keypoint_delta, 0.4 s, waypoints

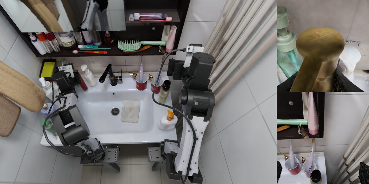R 180 463 429, 6 37 93, 100 0 -7, 94. L -394 736 599, -12 32 94, 99 -4 14, 32. Camera 946, -1 85 53, 100 1 0

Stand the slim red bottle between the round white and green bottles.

R500500500500500500500500500 L495506520471497500492494497
